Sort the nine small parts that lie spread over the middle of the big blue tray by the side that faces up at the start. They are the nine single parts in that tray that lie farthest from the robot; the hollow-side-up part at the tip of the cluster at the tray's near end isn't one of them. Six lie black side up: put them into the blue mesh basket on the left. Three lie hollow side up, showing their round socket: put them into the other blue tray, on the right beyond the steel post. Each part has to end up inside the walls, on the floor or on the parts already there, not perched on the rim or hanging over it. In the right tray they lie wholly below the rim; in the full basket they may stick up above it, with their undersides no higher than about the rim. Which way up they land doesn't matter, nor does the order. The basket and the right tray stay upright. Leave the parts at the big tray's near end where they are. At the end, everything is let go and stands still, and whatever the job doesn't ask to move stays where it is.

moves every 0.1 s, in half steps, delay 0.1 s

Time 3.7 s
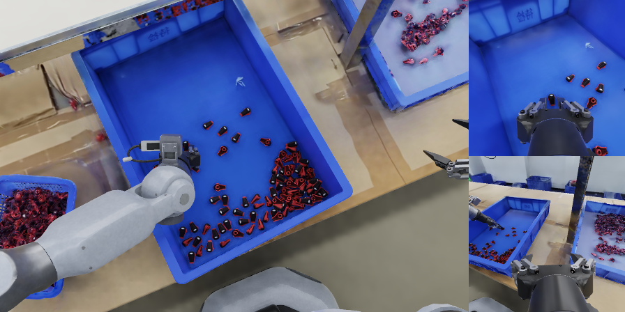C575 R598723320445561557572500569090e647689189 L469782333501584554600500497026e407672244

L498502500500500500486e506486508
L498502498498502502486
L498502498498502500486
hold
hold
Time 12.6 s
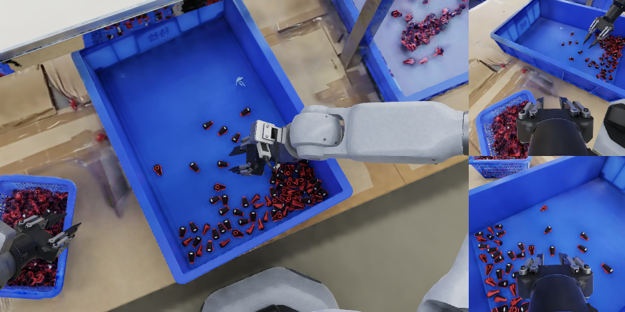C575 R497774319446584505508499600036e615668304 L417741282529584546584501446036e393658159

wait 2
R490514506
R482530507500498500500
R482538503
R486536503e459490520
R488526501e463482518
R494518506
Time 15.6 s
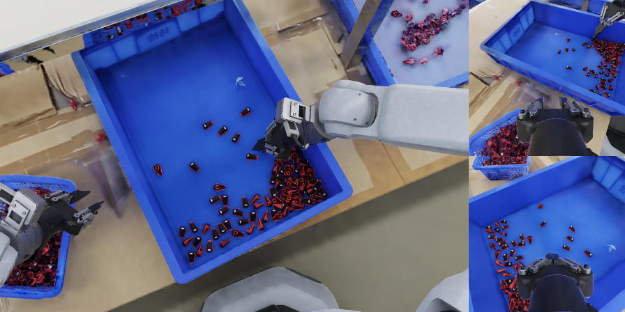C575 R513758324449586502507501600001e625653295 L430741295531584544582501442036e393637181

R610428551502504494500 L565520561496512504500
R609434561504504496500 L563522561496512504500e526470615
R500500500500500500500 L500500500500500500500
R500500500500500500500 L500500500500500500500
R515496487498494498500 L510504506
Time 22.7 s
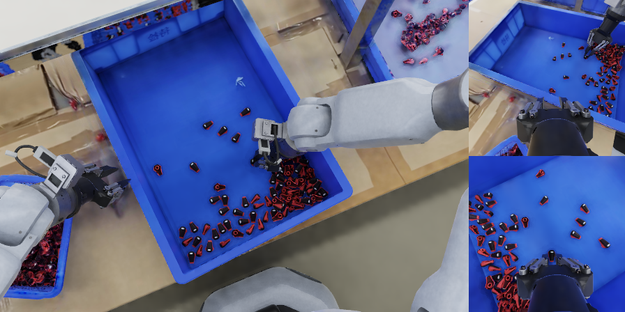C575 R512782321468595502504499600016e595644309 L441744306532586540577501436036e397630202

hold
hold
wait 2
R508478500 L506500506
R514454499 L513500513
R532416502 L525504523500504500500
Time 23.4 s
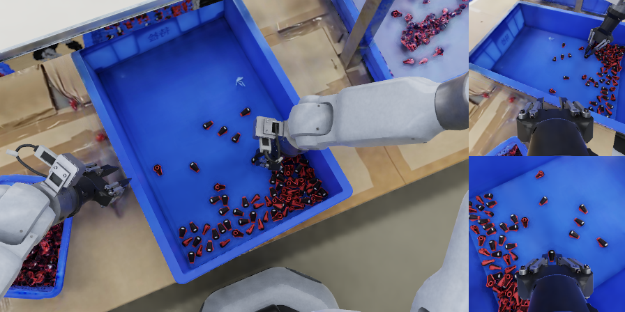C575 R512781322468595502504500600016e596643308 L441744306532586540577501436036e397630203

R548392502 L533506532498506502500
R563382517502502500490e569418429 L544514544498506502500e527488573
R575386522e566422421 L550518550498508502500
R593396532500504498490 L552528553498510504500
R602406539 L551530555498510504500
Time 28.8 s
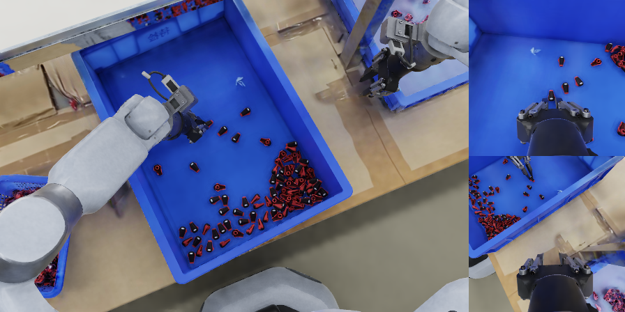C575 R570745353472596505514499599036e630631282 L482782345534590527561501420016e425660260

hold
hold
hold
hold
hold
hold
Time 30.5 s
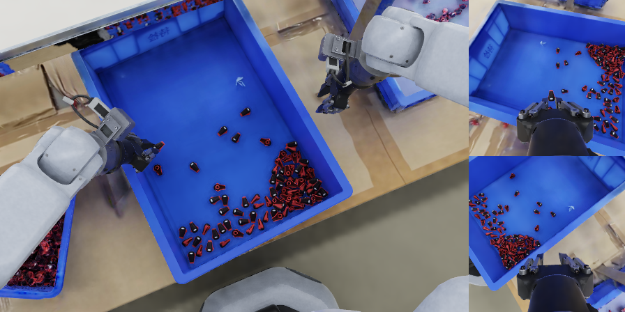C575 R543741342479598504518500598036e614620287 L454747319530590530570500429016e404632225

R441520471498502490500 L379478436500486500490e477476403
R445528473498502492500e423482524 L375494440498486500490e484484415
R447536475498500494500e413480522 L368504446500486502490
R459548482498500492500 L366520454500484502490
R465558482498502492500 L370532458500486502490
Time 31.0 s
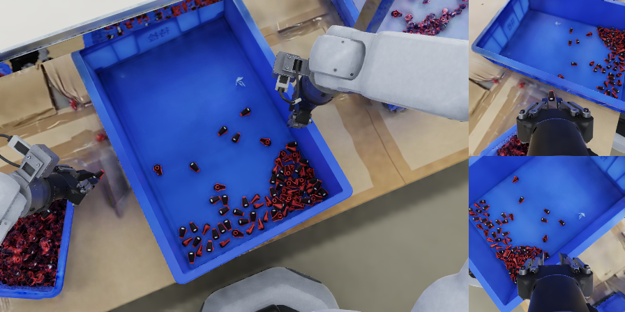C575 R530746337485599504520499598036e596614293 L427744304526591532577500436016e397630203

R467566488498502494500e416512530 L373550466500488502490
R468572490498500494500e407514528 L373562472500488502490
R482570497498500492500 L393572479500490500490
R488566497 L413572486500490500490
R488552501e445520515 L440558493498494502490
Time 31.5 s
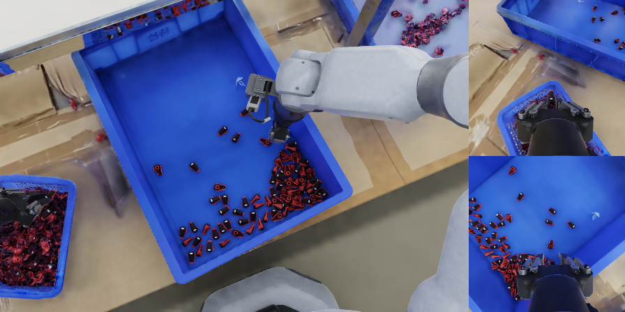C575 R522762333491600502521500598036e578619300 L398757296523591535583501444016e393638197

R490544500e445512509 L458544500
R498532502 L476526507
R500526502 L484518505
R498512502 L492508506
R498504502 L496502504
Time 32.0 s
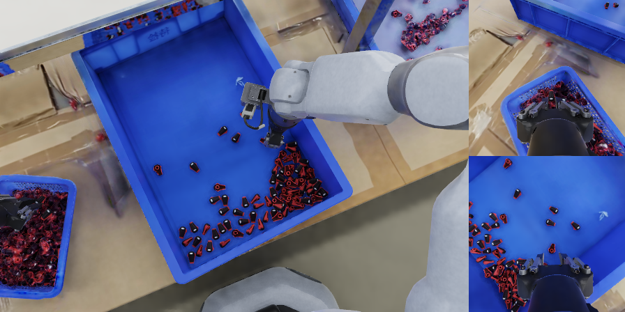C575 R520772333491600502521500598036e570623303 L388768295521592534584500446016e392643202

R496502502 L498498504
R496502502 L498498504
L498498504
L498498504
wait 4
R500516502500502498500 L500500500500500500514
R500534504 L500500500500500500513
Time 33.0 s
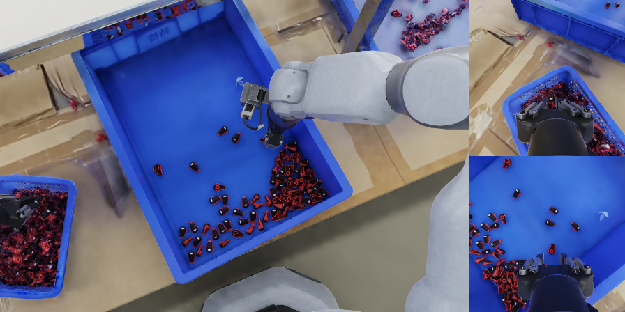C575 R520773334491600502521500598036e569624304 L388768296521591534584501446016e392642202

R502540500 L508478502500500500519
R500538500 L518458507500500500511
R500528502 L547422520502500500506
R500520500 L569404527
R498510502502500500463 L586408536
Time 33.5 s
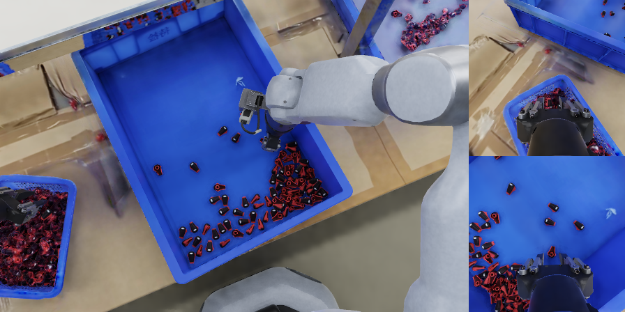C575 R520781334492600502522500598036e566630307 L391761297521592534585501447035e393639200

R500504500500500500463 L590424538
R500500498500500500475 L575452528
R500500498500500500485 L555472521
R500500498500500500485 L528490507
R500500496498500500485 L512494503
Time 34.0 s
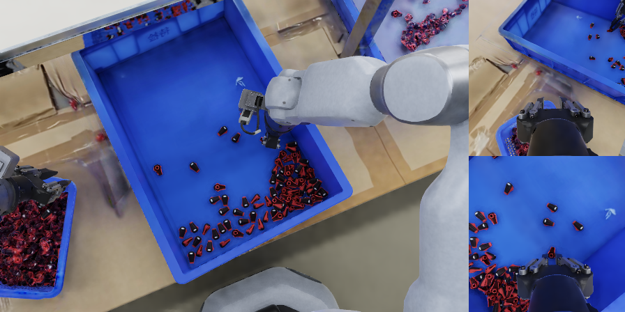C575 R520782335492600503522499598016e566631307 L410745305521591535584501446035e396631200

Le504492504
hold
hold
hold
hold
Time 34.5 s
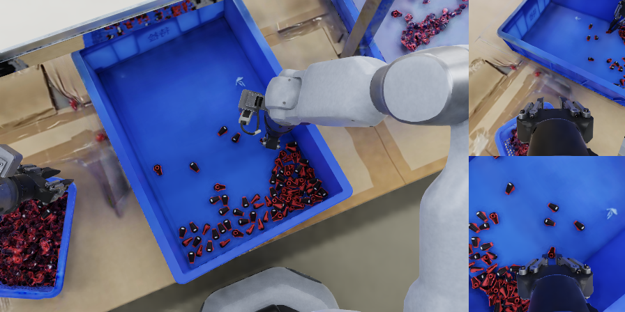C575 R520782334492600502522500598016e566631307 L411744305521591535584501446035e396630201

R500478496 L512500503502502502500
R500456490 L526500503504502504500
R507412486502502502490 L554500507510506508500
R515384483502504504490 L572496509513510513500e512476505
R536370492502508504490 L592498508519514517500e514474509
R556372499502510504490 L596500509523516523500
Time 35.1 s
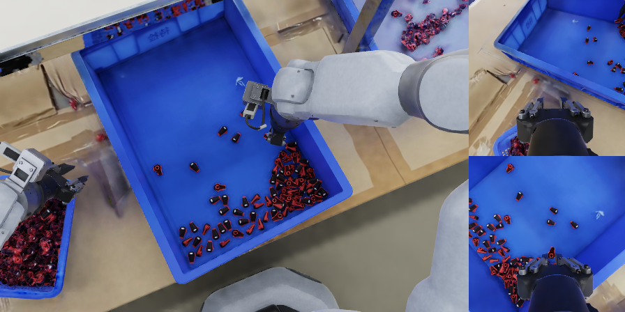C575 R522763332491600503524499597016e574617299 L420744308514589543581514444035e397628201

R579386518504510504490e558418419 L604506503523516521500
R595400531504510506490e550430418 L606508507523518521500
R614422546504512504490 L604516503519516521500e519494565
R620438554504514506490 L604520503519516519500e524498581
R623458566504514506490 L598528503512506511500
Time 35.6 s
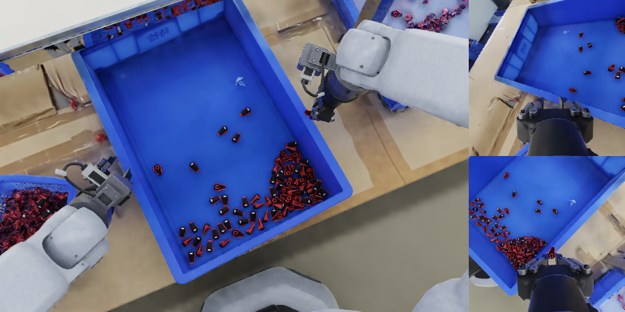C575 R541740336488599505531499595016e588601282 L440744312502580559570541441035e400626208

R623470572504514506490e549504482 L590536500504494502500
R624488576504516506490e544518498 L574532504500480492500
R626498582504516506490 L560532501495468484500
R622516584504516506490 L548528502495462480500
R620528586504516504490 L544526508497462480500
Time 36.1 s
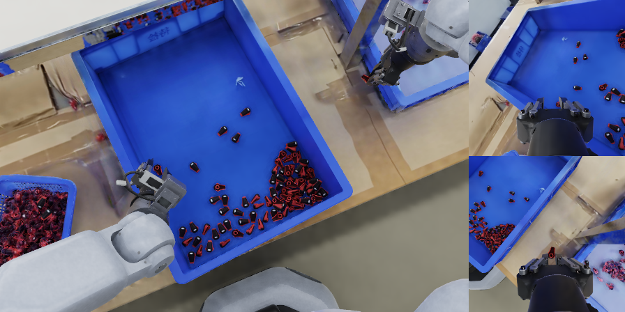C575 R574734356482598510543499590016e604606281 L459751313493578562579543455035e406634231

R612544585504514504490 L538528506495458480500
R608554587504514504490e548586546 L536528506495456480500
R594572587504512504490e539600554 L534530508495456478500
R580582590504512506490 L532534506495456478500
R558598585502510504490 L530536507495454478500
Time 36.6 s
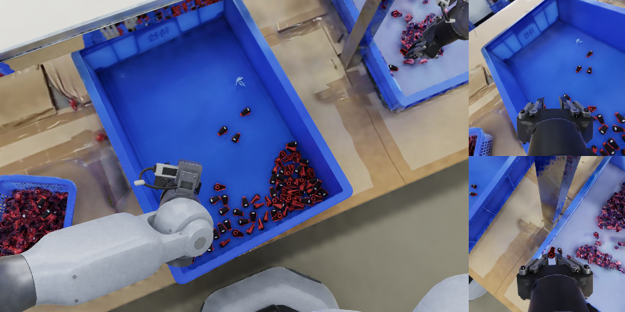C575 R599748377479597514553499585016e612626292 L467758314485582555596525490035e411645244

R546610582504510502490 L530538505495452478500
R515608565504508502490 L526540505495454478500
R500600550502506502490 L526544505495456478500
R486574535 L520544505495462482500
R489554523 L518542503497468486500
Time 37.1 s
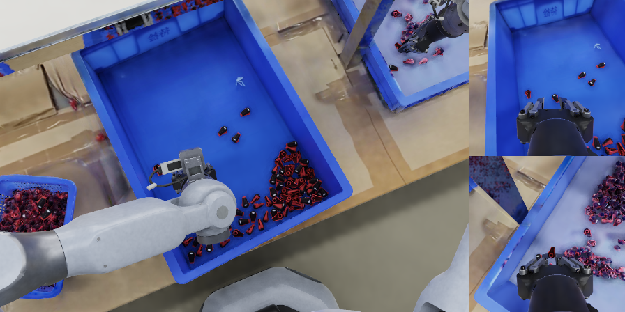C575 R604774392477596517559500581016e607652306 L474767315481588544595506529035e415657252

R489532516e494538508 L514534503498476490500
R488522509e498526504 L512528501496484492500e504542506
R494510508 L506516500498492496500e500530500
R502504502 L502508500
hold
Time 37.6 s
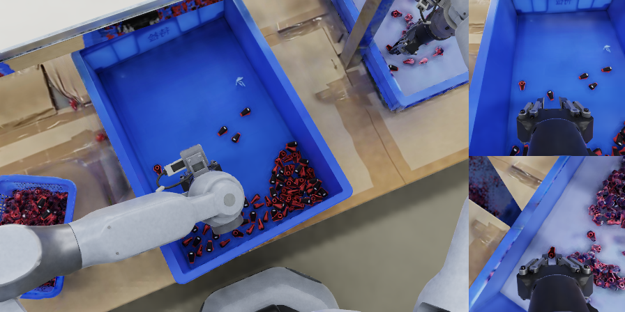C575 R602781395477596517558499581016e605661308 L476773316481590540590501543035e417666254

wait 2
R498498502500502500514 L494518504500496500500
R498498500500502500513 L490534510
R500478494500500500519 L491542512498496500500
R505460486500500500512 L493540512
R507424472500502500507 L496530510
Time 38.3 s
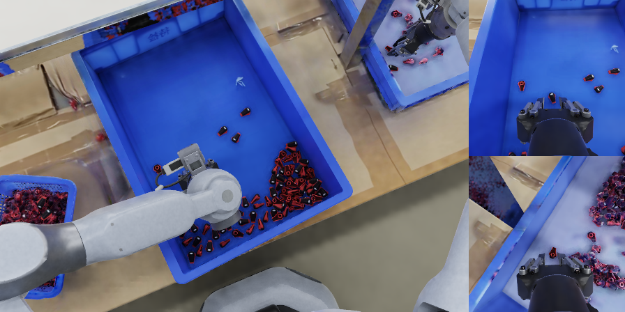C575 R602778395477596517559499581032e606657307 L474779318479590539589500546035e417669255

R504402456 L496522506
R487386443 L502512504500502500464
R473390431 L504506500500502500464
R450410421e556414421 L504502498500502500475
R436430419e548432424 L504502498500502500485
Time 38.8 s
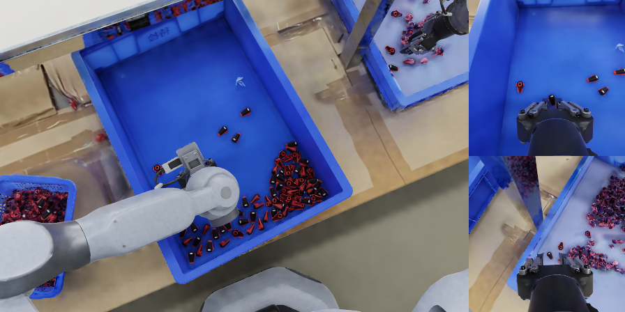C575 R601755385478596518559499580036e615635296 L473782319479590539589500546015e418671255

R410456410 L504502498500500500485
R398472407 L504502498500500500485
R404494405 L504502498
R418502412
R443506433e477460485
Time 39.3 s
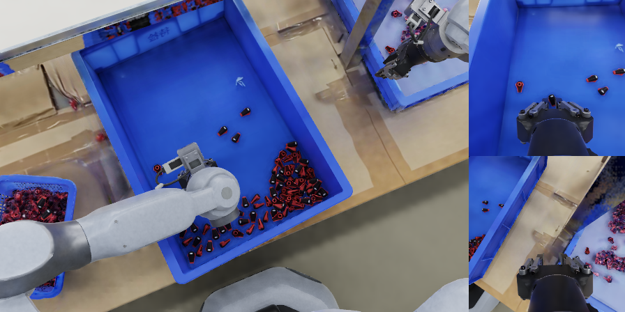C575 R581744365477596519560498580036e623622281 L474782319479590539589500546015e418671255

R462504450e464458494
R491504476
R499504488
hold
hold
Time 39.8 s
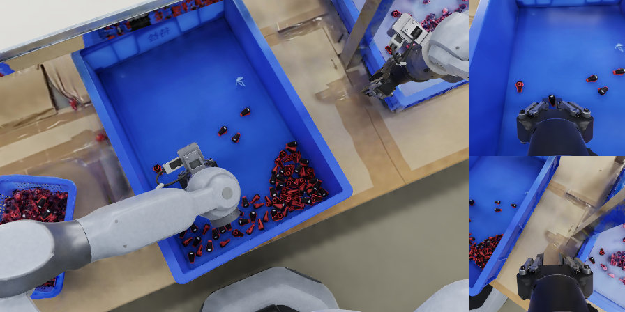C575 R573745355477596517559500581036e619615279 L474782319479590539589500546015e418670255

hold
R484500493 L498480498
R467500488502500502500 L496460498
R429502475504498504500 L482414503502518500490
R406502463504498506500e466478508 L470384507504532500490
R384506452504496510500e459478514 L448370502508546500490
R386510450506496510500 L438372495508556500490e410426370
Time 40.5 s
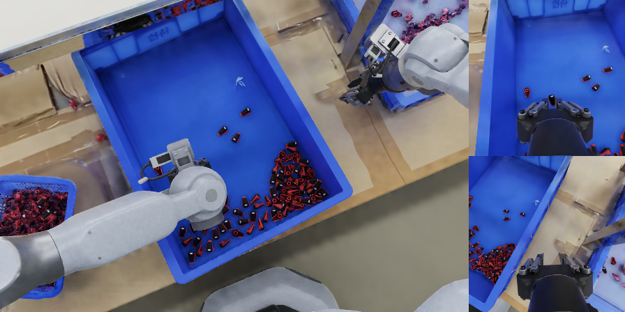C575 R558744350473594521560499580036e616613280 L471767317487590541595500530015e410661246

R382514446506496510500 L409388486506544502490e415444352
R378512448507496512500 L397400485506532500490
R378514448507496514500 L383422482504514500490
R380518446507496514500 L371438480502502502490
R380520446507496514500e472534547 L369460478e479480391
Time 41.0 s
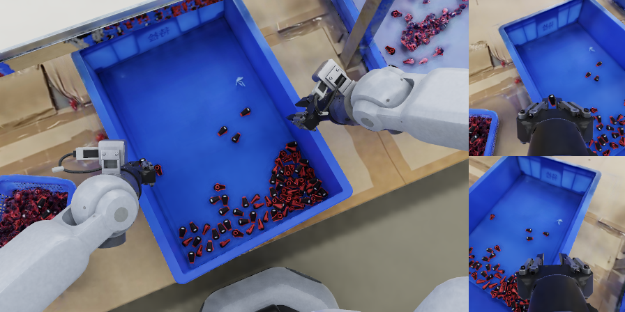C575 R528747340463588528559499581036e608615287 L448745312500589545600500498015e393649213

R380520446507498514500e463542552 L361474477500498500490e489476401
R378522446507498514500 L357494475498498502490
R380526446507496512500 L355506477498498502490
R382530446507496512500 L359522473496500502490e508460458
R382532448507496514500e421564558 L355532473e504486466
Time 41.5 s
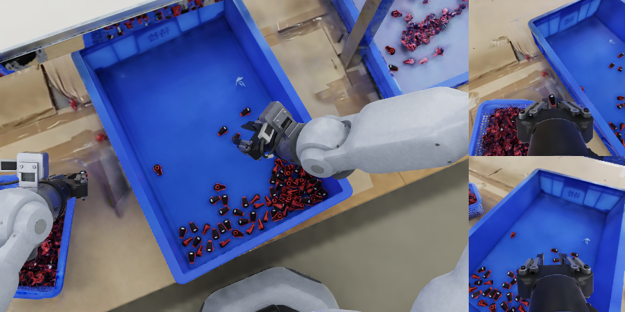C575 R501751330453581535559499581036e596622298 L420743306502590543600500496015e391643194

R384540448505496512500e417574554 L365550476498496502490
R388544453505498512500 L377562478498498500490
R390550459506498510500 L403566481
R394558459506498508500 L419566482e503494528
R413562472504500508500e425596524 L448550490e506482536
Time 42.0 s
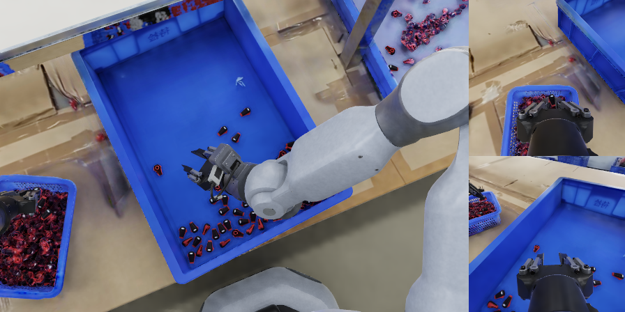C575 R470762318444572540557499582036e571640311 L389759299503591541600500494015e391644191

R433568477502498506500e451600518 L458538492
R464558490 L474522499
R478542493 L482518497
R492520504e502532504 L490508500e505490516
R498508502e510522504 L490504498e505488514
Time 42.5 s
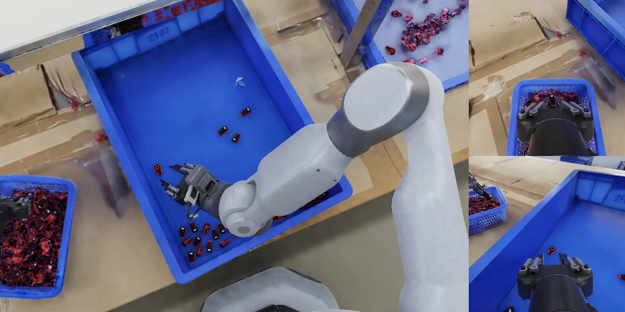C575 R458775313441570540556500583036e559657314 L383766299502591541600500495015e391643196

R500500504 L490502496
L492502496
L492502496
L492502496
L492502496
L492502496
L492502496
L492502496
L492502496
L492502496
L492502496
R492512510 L492500496498498502514
R483524517 L492500496498498502513
R477528517 L502478500498500502520
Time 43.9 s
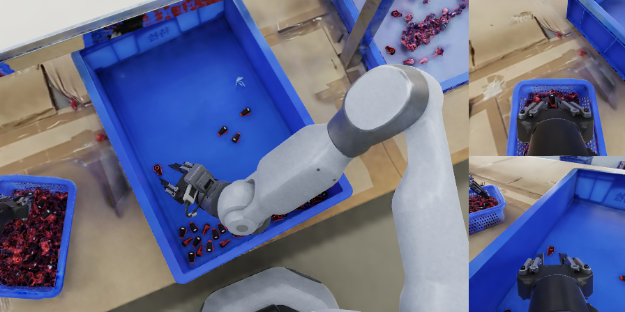C575 R457777315441570541557500582036e560660314 L383767298502591540600500495020e392640198

R477526515500498500500e506544502 L517450513502500500512e512462501
R481520511e514542503 L549414530504500500507e522442501
R490516510 L574396538
R492506504500500500463 L598404547
R494502500500498500463 L606424549
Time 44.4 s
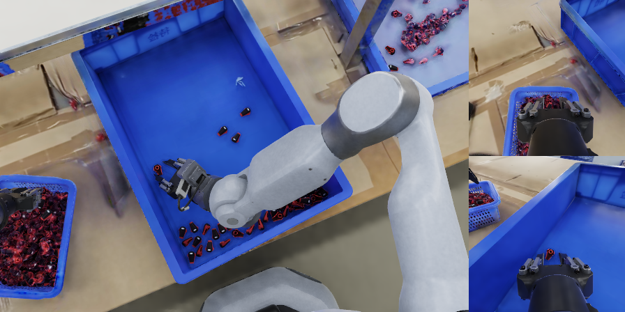C575 R453782319441570541556500583030e560668315 L392753302501592540600501497035e396631199

R496500496500498500475e510514500 L586456536e538442544
R498500496500500500485e512516501 L563476527e540444548
R500500498500500500485 L527490511
R498500496500500500485 L510494504
L502494504
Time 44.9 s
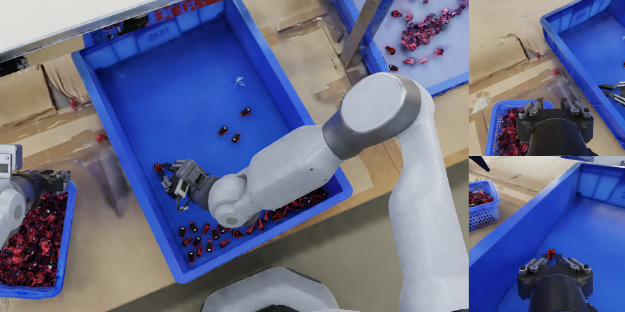C575 R453782319441570541556499583015e561670315 L407745308501592540600501495035e402622206

L502494504
L504492506
L504492506
L504494504
L502496502
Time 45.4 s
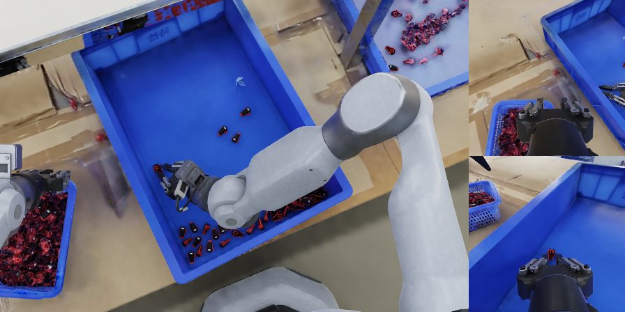C575 R452782318441570541556499583015e561669315 L407745308501592540600501496035e402621206

hold
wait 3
R512480501 L510500504500502500500
R524460501 L520500509500504500500
R552426506498500498490 L539502514500510500500e524476535
R574408508494500496490e600426497 L553506517500512500500e532472546
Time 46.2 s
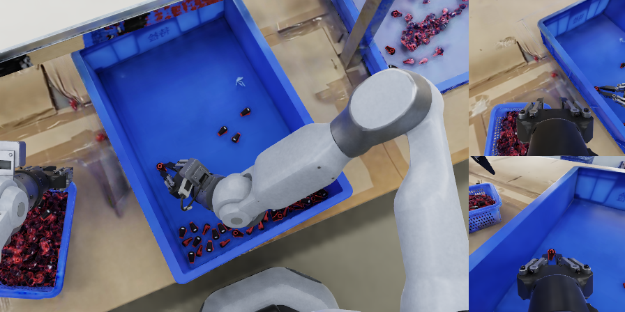C575 R455779318441570541556499583015e564667315 L409744309502591541600501494035e403621206

R591400516494500494490e623420486 L565506519498518500500
R601406517492500492490 L577506526498524500500
R609414523492500490490 L585506530500528500500
R617424530492500490490 L585506532500530500500
R623436534492502490490 L583510532500532498500e531496556
